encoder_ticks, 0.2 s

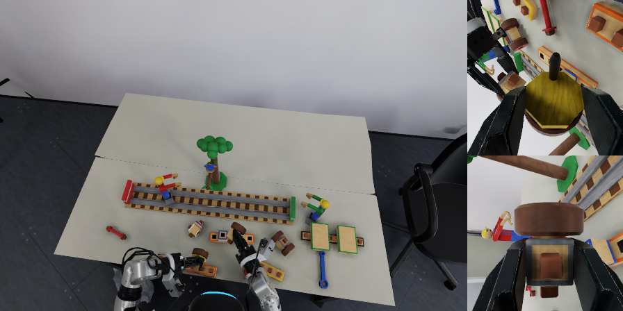R joints -9 -8 14 -40 93 18 -47, 290 -25 122, 84 48 -25, -8 -34 -94, 31. L joints -14 43 16 -24 11 -64 -72, 200 93 118, 30 -77 -56, 3 60 -80, 43. Camera 49 -21 1073, 49 3 -87, 9 -100 1
1940,1957,2209,1591,3103,2257,1512,31,1889,2539,2235,1779,2176,1317,1225,43

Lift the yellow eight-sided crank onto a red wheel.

1944,1958,2209,1591,3102,2258,1512,0,1815,2531,2160,1709,2244,1324,1194,0
